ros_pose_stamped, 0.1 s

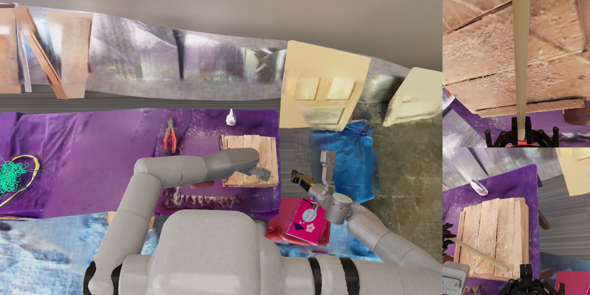R 337 -288 167, 64 32 -70, 1 -91 -41, 0. L 417 -28 95, 33 20 -92, -89 38 -24, 10. Camera 51 -15 1337, 32 0 -95, -1 -100 -1
right_pose: {position: {x: 0.3372, y: -0.2876, z: 0.1674}, orientation: {x: -0.920, y: 0.065, z: -0.332, w: 0.198}}
right_gripper: {position: 0.0000}
left_pose: {position: {x: 0.4174, y: -0.0284, z: 0.0947}, orientation: {x: -0.554, y: 0.808, z: -0.013, w: 0.197}}
left_gripper: {position: 0.0105}

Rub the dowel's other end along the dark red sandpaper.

right_pose: {position: {x: 0.3387, y: -0.2854, z: 0.1694}, orientation: {x: -0.919, y: 0.065, z: -0.334, w: 0.200}}
left_pose: {position: {x: 0.4174, y: -0.0282, z: 0.0819}, orientation: {x: -0.553, y: 0.808, z: -0.012, w: 0.200}}
left_gripper: {position: 0.0000}
